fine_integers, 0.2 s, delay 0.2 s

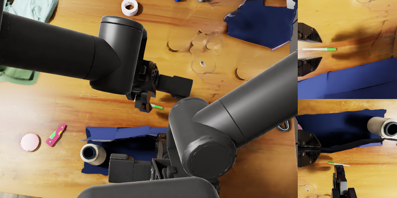R 227 -42 149, 37 11 -92, 93 -8 36, 9. L 349 -14 56, -4 -17 -98, -97 25 0, 33. Camera 149 0 845, 25 -2 -97, 0 -100 2
22692,-4213,14867,21230,20050,5150,886,34903,-1399,5643,18330,-23741,1657,3286

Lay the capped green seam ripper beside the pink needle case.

22707,-4198,14878,21228,20043,5170,0,35047,-1686,3233,18213,-23832,1527,3212
